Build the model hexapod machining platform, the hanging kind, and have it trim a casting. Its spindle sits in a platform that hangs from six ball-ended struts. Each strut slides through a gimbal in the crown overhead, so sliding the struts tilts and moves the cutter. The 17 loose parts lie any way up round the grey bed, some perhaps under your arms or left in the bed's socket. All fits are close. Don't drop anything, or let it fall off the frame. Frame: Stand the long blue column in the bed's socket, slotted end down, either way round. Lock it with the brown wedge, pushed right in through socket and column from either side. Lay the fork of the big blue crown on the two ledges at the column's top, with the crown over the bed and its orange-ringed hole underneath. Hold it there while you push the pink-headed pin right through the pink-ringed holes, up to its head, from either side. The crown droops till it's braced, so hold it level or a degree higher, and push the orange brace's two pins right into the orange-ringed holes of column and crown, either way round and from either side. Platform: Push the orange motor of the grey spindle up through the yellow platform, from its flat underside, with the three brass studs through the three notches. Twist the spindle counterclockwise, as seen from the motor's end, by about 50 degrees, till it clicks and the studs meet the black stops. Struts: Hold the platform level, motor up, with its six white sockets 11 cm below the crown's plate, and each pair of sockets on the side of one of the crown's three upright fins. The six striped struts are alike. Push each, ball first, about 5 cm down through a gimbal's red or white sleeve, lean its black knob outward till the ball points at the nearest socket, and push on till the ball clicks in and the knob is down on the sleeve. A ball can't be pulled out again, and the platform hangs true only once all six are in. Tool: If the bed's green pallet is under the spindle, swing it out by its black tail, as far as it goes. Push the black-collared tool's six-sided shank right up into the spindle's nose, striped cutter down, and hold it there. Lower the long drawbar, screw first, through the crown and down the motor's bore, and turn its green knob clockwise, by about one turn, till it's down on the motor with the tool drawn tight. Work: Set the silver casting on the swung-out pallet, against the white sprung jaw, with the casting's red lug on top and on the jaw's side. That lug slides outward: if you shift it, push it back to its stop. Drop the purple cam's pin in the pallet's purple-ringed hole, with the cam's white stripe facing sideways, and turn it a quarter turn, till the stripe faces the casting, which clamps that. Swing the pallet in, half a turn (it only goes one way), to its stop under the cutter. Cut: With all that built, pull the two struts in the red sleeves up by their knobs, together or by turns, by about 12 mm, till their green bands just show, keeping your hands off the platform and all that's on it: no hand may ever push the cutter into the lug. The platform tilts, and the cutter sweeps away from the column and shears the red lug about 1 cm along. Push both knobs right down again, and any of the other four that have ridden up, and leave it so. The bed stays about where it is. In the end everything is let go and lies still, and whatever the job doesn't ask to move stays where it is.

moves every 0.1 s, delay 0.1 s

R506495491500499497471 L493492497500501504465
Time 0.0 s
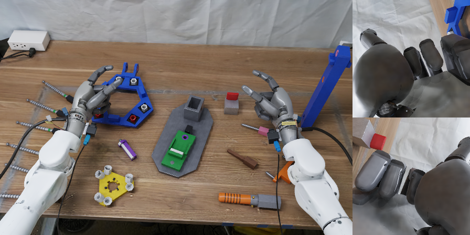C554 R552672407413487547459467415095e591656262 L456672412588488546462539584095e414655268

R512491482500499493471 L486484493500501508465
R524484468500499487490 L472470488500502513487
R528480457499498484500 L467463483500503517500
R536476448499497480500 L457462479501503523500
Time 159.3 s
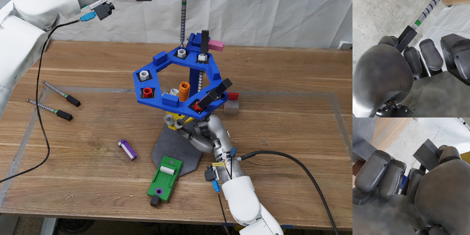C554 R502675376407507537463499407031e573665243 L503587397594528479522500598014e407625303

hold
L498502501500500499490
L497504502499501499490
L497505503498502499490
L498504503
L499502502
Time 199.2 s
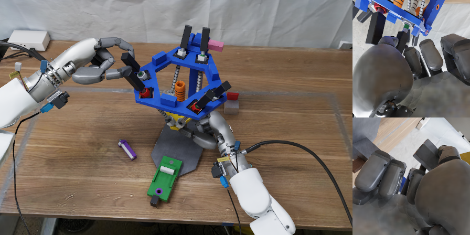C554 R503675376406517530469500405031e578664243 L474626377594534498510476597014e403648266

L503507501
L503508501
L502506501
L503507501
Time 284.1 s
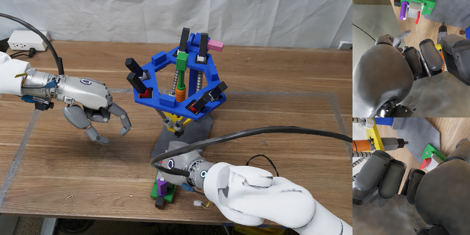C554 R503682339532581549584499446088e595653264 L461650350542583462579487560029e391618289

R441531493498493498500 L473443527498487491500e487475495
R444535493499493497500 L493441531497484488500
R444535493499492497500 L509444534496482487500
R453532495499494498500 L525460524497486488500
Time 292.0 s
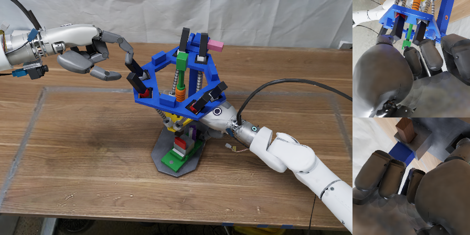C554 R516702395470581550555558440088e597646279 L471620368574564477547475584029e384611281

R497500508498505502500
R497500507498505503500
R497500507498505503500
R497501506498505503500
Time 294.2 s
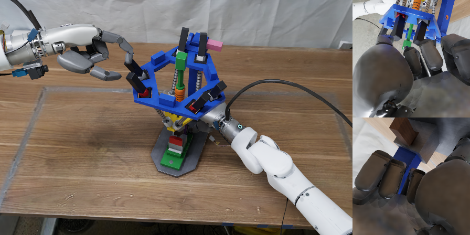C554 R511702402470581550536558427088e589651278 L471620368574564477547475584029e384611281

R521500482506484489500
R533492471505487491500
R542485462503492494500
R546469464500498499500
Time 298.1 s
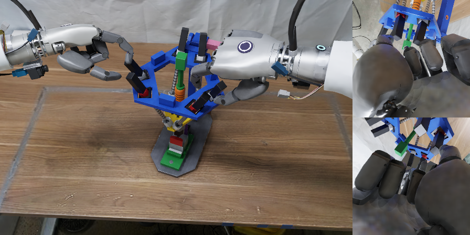C554 R517618350469591528576542450034e625612270 L471620368574564477547475584029e384611281

R514505479494504500500
R518518471492507501500e506515459
R520530464489508501540e499534454
R518532462487508503540
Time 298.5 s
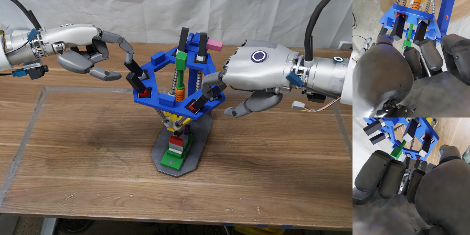C554 R523620342470593524573538443044e627613259 L471620368574564477547475584029e384611281

R523543467484511504536
R527554472480514505520
R525565492477516505509
R521568510477516505500
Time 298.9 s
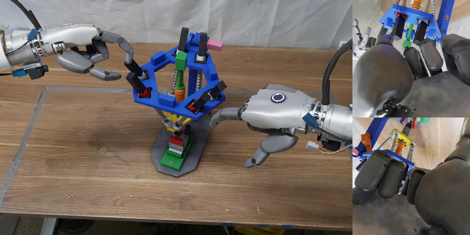C554 R532638332468594508560527425088e623627242 L471620368574564477547475584029e384611281

R512566528479515504500
R503562538482513504500
R496558544484511503500
R494555548485510503500
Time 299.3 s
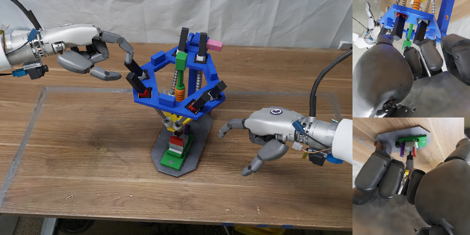C554 R536663343461592489541507409088e621631244 L471620368574564477547475584029e384611281

R488552549486510503500
R482550549487510503500
R475550547488509503500
R473549546488509503500
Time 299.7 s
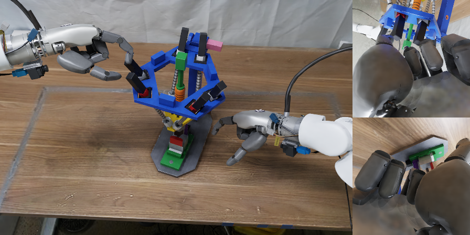C554 R532689364455586476526487404088e611640262 L471620368574564477547475584029e384611281

R475541539490507503500
R477533533492505502500
R480523523496503501500
R481516516498502501500
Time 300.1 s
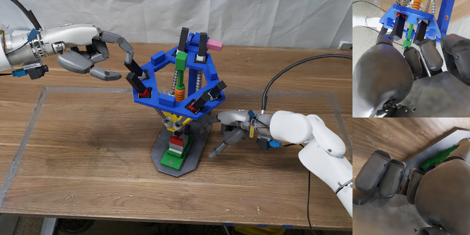C554 R525704376451582470518476405088e599646275 L471620368574564477547475584029e384611281

R486509509
R490506505
R494502503
R496501501
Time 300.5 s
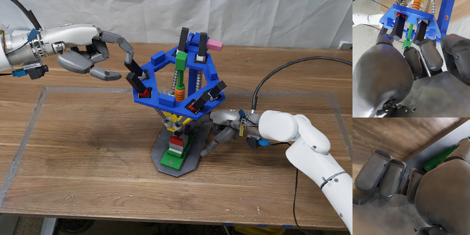C554 R521707378450581470518475405088e595647279 L471620368574564477547475584029e384611281

R498499501
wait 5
R498500501
R496501501
R494501502
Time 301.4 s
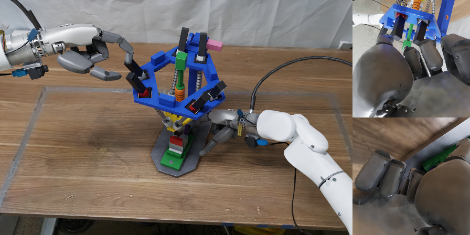C554 R520707379450581470518476405088e595647279 L471620368574564477547475584029e384611281

R494501502
R495500502
R495500502
R495500502
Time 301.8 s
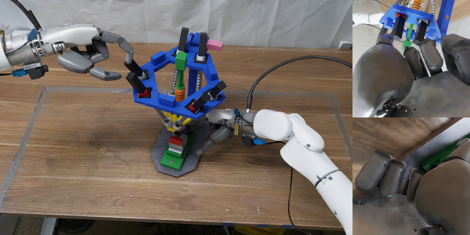C554 R518707379450581470518476405088e593647280 L471620368574564477547475584029e384611281

R495500502
R500500500
R500500500
R500499499
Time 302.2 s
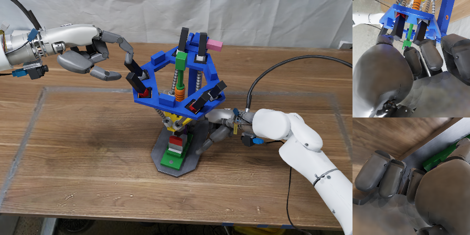C554 R518708380450581470517475405088e593647281 L471620368574564477547475584029e384611281

R500499499
hold
R501499499
R503499499
R507499498
R511498497
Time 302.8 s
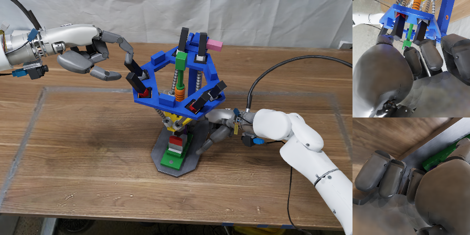C554 R518707380450581470518476405088e594647280 L471620368574564477547475584029e384611281

R516495495
R517492494
R512495497
R506500499
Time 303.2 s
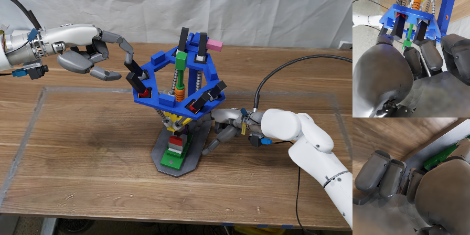C554 R523705378450581470518476405088e596646278 L471620368574564477547475584029e384611281

R502501498
R502501499
R502501499
R502501500
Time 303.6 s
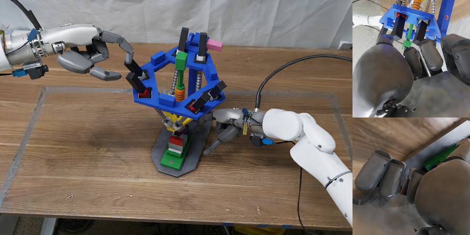C554 R523705378450581470518476405088e597646278 L471620368574564477547475584029e384611281

R502501500
hold
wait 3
R506490497503499500460
R511480494506497500460
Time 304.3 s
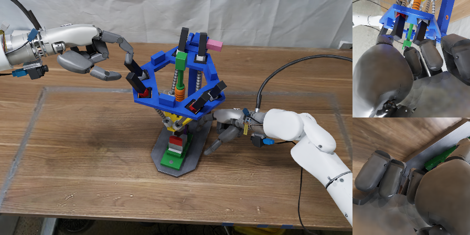C554 R524704378450581470518476405077e598646277 L471620368574564477547475584029e384611281

R519464491510494501470
R525454489513492502489
R528443490515491502495
R527437489516491501500
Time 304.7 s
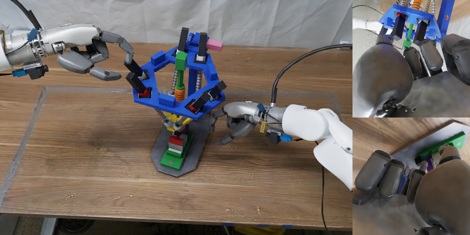C554 R531689374450584477528490404034e606642271 L471620368574564477547475584029e384611281

R519431492516491500500
R513430494514492499500
R509428495513492499500
R508427495514492498500
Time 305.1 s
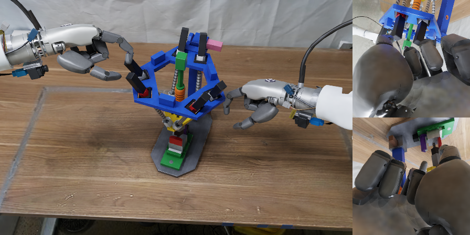C554 R538659369452587489541511409034e616633268 L471620368574564477547475584029e384611281

R502425495515491497500
R497425493516490497500e512473510
R490425491518489496500e510473512
R487426489518489495500
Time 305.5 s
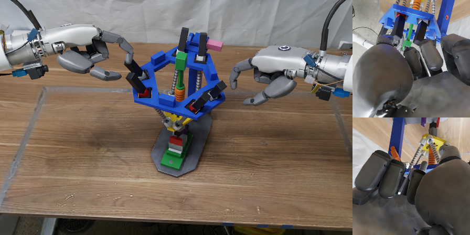C554 R537635367456590499551524418034e620625269 L471620368574564477547475584029e384611281

R475441479520487493500
R466456471523486491500
R464480468520487491500
R467494471517489493500
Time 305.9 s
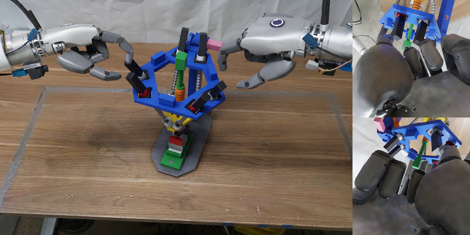C554 R527615358465592517568537437034e621619273 L471620368574564477547475584029e384611281

R474505479511492495500
R478508484507494497500
R487509493504497498500
R491508496
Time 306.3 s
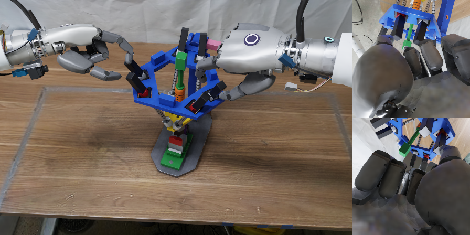C554 R518617351470591528576541450034e621620274 L471620368574564477547475584029e384611281

R495505499
R496503499
R497501499
R498501499
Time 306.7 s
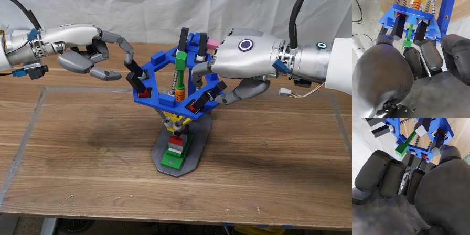C554 R517618351470591528577541450034e620621274 L471620368574564477547475584029e383611280

R498501499
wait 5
R498507502 L504507498497497499500
R496514504500501499500 L508514496495494498500
R495518504 L511518493496496499500
R495516503 L513516492
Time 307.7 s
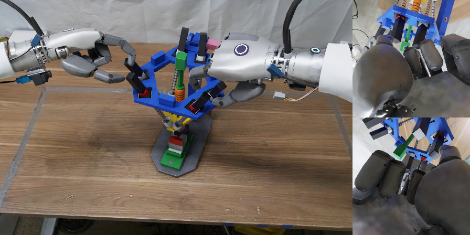C554 R516622352471591529577540450034e619623274 L474624367576561479542478588029e382611278

R496511502 L510510495
R498508502 L506506497
R499504501 L503503499e502509497
R500502500 L502502499e502509497
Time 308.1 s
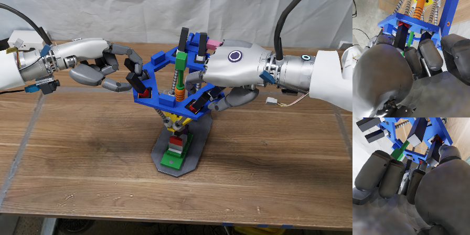C554 R515626353471591529577540450034e618625274 L476626366576561479542478588029e382612276

R500501500500500500466 L501500500500499500470
R500500500500500500466 L500500500500499500470
R500500500500500500488 L500500500500500500488
R500500500500500500488 L500500500500500500488
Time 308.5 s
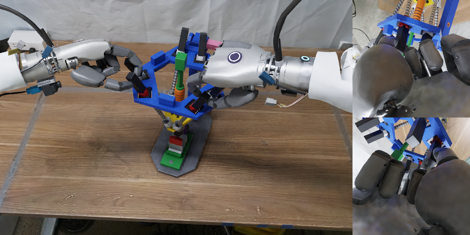C554 R514626353471591528577540450015e618625274 L477627366576561479542478588015e383614276

R501500500500500500488 L500500500500500500488
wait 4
R501499499501500500490 L499499499501500499490
R501497499502500500490 L498498499501499498490
R501497498503501501490 L497497499502499498490
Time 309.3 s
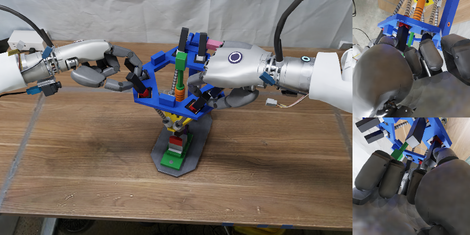C554 R515626353471591529577540450015e618625273 L477627366577561479541478588015e383614275

R502496497504501501490 L496496499502499498490
R502496497504501501490 L496496499502499497490
R502496497504501501490 L496496499502499497490e501508495
R502497497504501501490 L496497498503499497490e502510495
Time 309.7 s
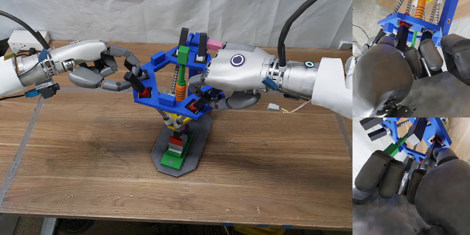C554 R515625352470589534576544451015e619626270 L476626365579559482539474588015e382614274

R502497497504501501490 L496497498503499497490
R501498498 L497498499
L498499500
hold
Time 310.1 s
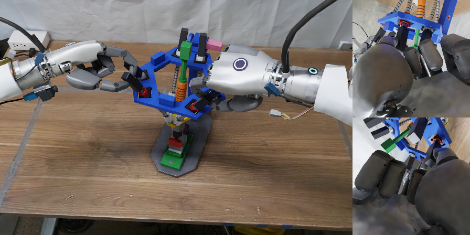C554 R516624351470588537575546452015e620627267 L475625365581557484538471588015e382616272

hold
hold
R501498499501501500490 L498498500501499499490
R501498498503501501490 L498498499502499498490
R501499498 L498499499
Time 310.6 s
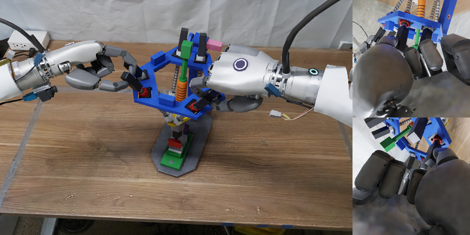C554 R516624350470587539575547453015e620627267 L474625365581556485537469588015e382616272

hold
hold
hold
hold
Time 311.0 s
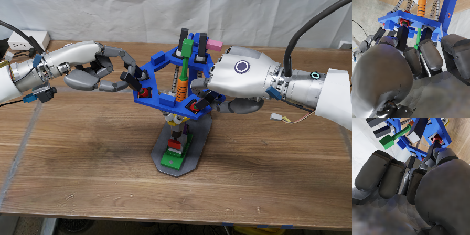C554 R516624350469586540574548453015e620628265 L474625364582556486537468587015e382616272

R499500502498500500490 L501500501499500501490
R499501503496499499490 L502501502498501502490
R498502504496499499490 L503502502498501503490
R498503504497499499490 L504503502498501503490
R499503504497499499490 L505503502497501503490
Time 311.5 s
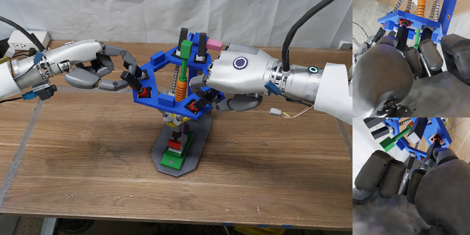C554 R515624351469588536575545452015e619627268 L474625365580558484538472588015e383616273

R499503504496499499490 L505503501497501503490
R499504503496499499490 L505504501498501503490e504508503
R499504503497499499490 L505504501498501503490e504509503
R499504502 L504503501
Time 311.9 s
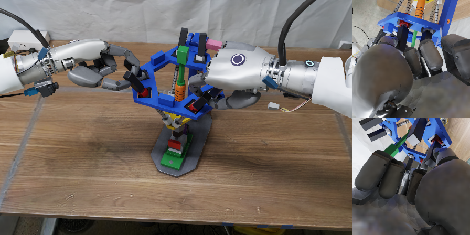C554 R515625352470590531576543451015e619626271 L476626366577560481541476588015e383617274

R498504502 L503503500
R498505502 L503505500
R499505502 L503505500
R499504501 L503504500
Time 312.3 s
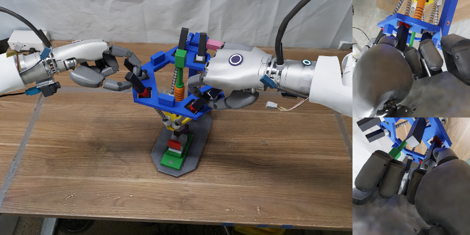C554 R514626352470590531576542451015e619626272 L476627366577561481541476588015e384618274

R500503501 L502503500
R500500500 L500500500
hold
hold
hold
